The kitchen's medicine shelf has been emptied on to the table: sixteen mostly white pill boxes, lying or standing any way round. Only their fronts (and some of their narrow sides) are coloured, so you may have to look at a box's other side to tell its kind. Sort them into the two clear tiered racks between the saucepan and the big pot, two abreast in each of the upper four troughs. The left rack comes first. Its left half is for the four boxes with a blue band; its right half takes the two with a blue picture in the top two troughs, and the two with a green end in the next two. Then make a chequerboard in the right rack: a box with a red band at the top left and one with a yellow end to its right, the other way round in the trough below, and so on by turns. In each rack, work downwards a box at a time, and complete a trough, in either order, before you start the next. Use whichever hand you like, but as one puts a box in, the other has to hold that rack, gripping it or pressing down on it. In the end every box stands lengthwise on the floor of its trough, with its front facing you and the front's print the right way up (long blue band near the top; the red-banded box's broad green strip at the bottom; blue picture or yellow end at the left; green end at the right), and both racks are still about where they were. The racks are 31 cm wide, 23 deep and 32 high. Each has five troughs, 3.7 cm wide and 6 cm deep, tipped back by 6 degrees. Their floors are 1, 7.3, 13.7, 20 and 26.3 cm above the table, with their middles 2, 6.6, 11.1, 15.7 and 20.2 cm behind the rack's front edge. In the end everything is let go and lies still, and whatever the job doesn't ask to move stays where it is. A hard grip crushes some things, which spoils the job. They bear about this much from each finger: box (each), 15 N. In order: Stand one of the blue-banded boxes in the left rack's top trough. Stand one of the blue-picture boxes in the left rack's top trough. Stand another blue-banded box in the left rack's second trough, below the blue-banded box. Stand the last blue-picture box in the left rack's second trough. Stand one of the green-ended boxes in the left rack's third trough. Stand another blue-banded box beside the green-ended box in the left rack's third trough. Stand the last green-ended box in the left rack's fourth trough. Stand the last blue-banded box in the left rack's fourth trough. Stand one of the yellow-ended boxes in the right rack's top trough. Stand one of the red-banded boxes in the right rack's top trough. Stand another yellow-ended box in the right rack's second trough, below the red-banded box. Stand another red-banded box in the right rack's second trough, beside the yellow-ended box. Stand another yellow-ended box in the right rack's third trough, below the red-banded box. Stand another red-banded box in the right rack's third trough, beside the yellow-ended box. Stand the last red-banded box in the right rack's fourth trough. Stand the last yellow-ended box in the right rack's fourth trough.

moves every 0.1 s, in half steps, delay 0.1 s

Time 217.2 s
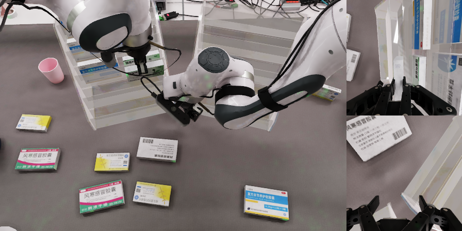C559 R500689370473594522426465557088e608565318 L475649385494597523476476594019e403540288

R498520496 L496496500
R498520496 L496496498
R498520496 L498496496
R498520496 L498498496
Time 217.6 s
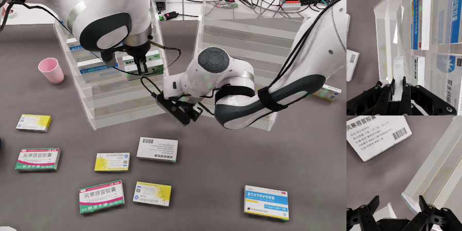C559 R500689370473594522426465557088e608565318 L474649386494597524476476594019e403540288

R498520496 L498498496
R498520496 L498498496
R498520496 L498498496
R498520496 L498498496
R498520496 L498498496
R498520496 L498498496
R498520496 L498498496
R498520496 L498498496
R498520496 L498498496
R498520496 L498500498
R498520496 L498500498
R498520496
R498520496
R498520496
R498520496
R498520496
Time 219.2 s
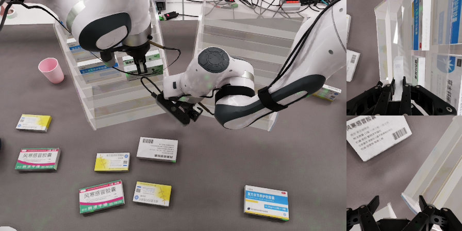C559 R500689370473594522426465557088e608565318 L474649385493597523476476594019e403540288

R498520496 L500514500
R498520496 L502528500
R498520496 L502540502500502498500
R498520496 L506548504
R498520496 L510540510
R498520496 L510540512
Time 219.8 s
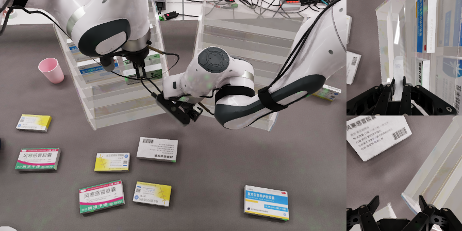C559 R500689370473594522426465557088e608565318 L473653383493597522477477594019e403540288

R498520496 L512538516
R498520496 L512538516502500496500e526516506
R498520496 L512532516e528514504
R498520496 L514532514
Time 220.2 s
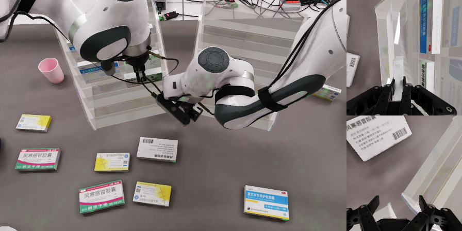C559 R500689370473594522426465557088e608565318 L472657384493597523477475594019e404541289

R498520496 L518530508500500494500
R498520496 L520532506500500492500
R498520496 L518534508498500492500
R498520496 L516532508498498494500
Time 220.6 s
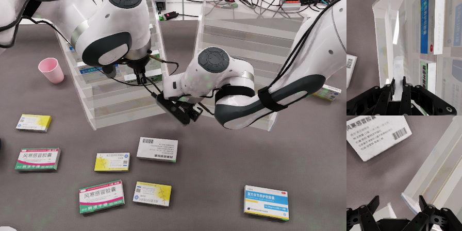C559 R500689370473594522426465557088e608565318 L472659384493597524478475594019e406541288

R498520496 L516526508498498494500e526514504
R498520496 L518522508498498494500e524512502
R498520496 L518518508498500494500
R498520496 L518516508498502494500
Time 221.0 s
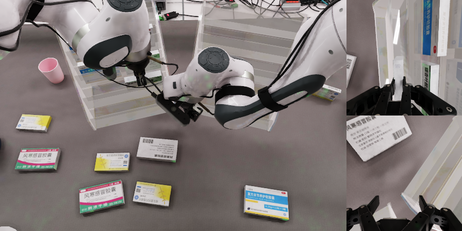C559 R500689370473594522426465557088e608565318 L472661384493597524477475594019e407542288

R498520496 L518514510498502494500
R498520496 L516514510498502494500
R498520496 L514514510
R498520496 L512510508
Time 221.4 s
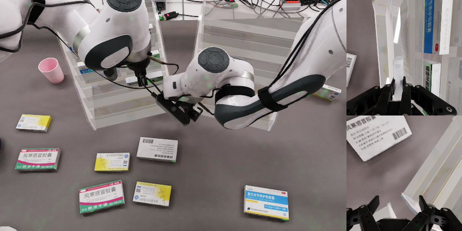C559 R500689370473594522426465557088e608565318 L473662384495597524477476594019e408542288

R498520496 L510504506
R498520496 L508498504
R498520496 L504496504
R498520496 L500496502
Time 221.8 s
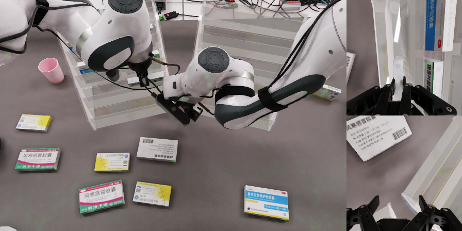C559 R500689370473594522426465557088e608565318 L475663385496597524477476594019e409543289

R498520496
R498520496
R498520496 L496500498
R498520496 L498500496
R498520496 L498500496
R498520496 L498500496
R498520496 L498500496
R498520496 L498500496
R498520496
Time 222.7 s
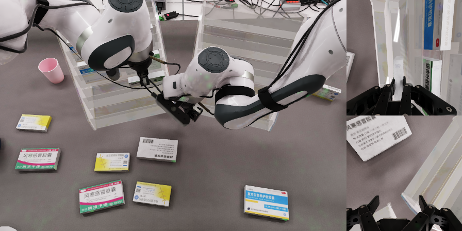C559 R500689370473594522426465557088e608565318 L475663385495597524477476594019e409543289

R498520496
R498518496
R498520496
R498520496 L500498498500500500507
R498520496 L500498500500500500507
R498520496 L500498500500500500506
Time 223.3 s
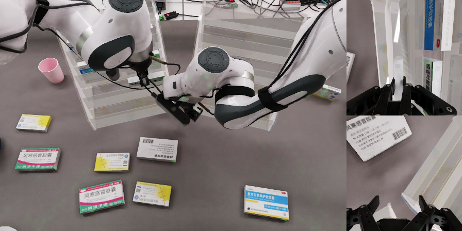C559 R500689370473594522426465557088e608565318 L474663385495597523477476594026e409543289

R498520496
R498520496
R498520496
R498520496
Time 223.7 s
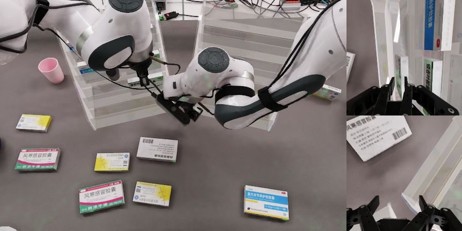C559 R500689370473594522426465557088e608565318 L474662385495597523477476594026e409543289

R498520496
R498520496
R498520496
R498520496
R498520496
R498520496 L502474486496500500500
R498520496 L506446474490502498500
R498520496 L508434468488502498500
R498520496 L506444476492502498500
R498520496 L500468488
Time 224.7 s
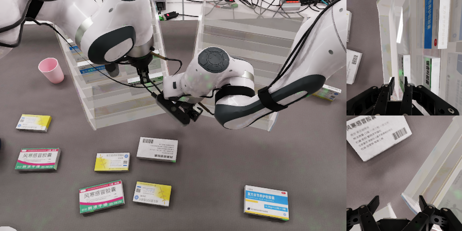C559 R500689370473594522426465557088e608565318 L476655382495598519478481595026e407542287

R498520496 L498490494
R498520496 L498504498
R498520496 L504500478484504498500
R498520496 L512492456470506496500
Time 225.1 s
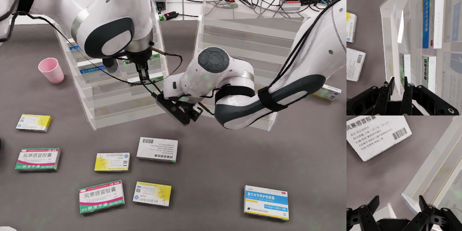C559 R500689370473594522426465557088e608565318 L476653381496598518478482596026e406540286

R506492488496504498500 L518484446462508494500
R512464480492508498500 L522478450462510494500
R516452478492510498500 L518482466470508494500
R536448460488518494500 L520488464468508494500
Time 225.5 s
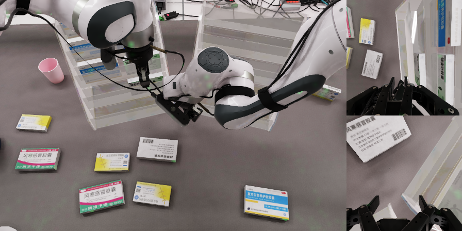C559 R500688369473594521427466559088e608564317 L479650370499600496483503598026e405541287

R556448446486528492500 L524496458464508492500
R572454432484534488500 L528500450458508492500
R582460424484536486500 L530502450456508492500
R586466422484536486500 L532504452456508492500
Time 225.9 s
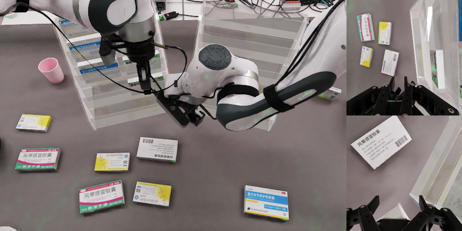C559 R504685363477596518435471570088e610560315 L481648361502598478487522597026e406542289

R586470422484538486500 L532506454456508490500
R586472422486538486500 L532506452456508490500
R586474422486538486500 L532506452454506490500
R584476422488538486500 L532506452454506490500
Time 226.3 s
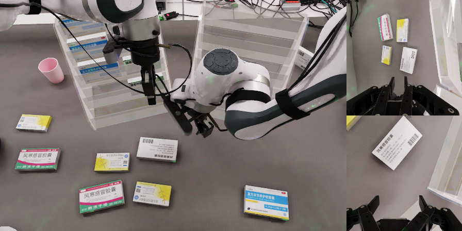C559 R515684351486598513449482584088e613551308 L486646348506587452495548587026e408546295

R584476424488538486500 L530506452454506488500
R584478424490540484500 L522510476470504492500
R584478426490540484500 L512514498484500496500
R582478426492540484500 L506512510494498500500
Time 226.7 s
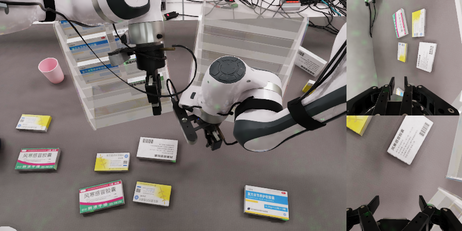C559 R524684341494599509464489593088e615546302 L490646340508577437501563577026e410550299

R582478426492538484500 L502508512
R582478426494538484500 L500506514
R582478428494538484500 L498508514
R582480428496538482500 L498510512
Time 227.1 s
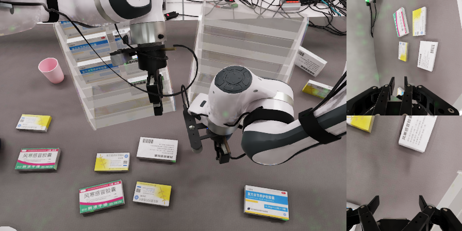C559 R534684329503600504484497599088e616541295 L490646341509576436502564576026e411552301

R582480428496538482500 L498510508
R582480428496540482500 L500508504
R580480428498540482500 L502504502
R582482430500534484500
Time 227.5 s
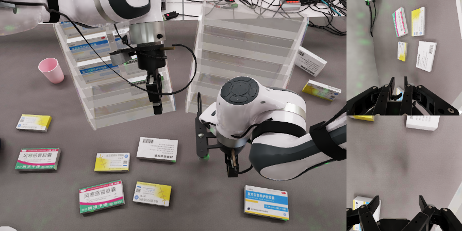C559 R544685318511599499504501600088e617537287 L490647342509576435501565576026e411552302

R580482430500530486500
R580484432502518490500
R582484434504510492500
R582488436506506494500 L496500498
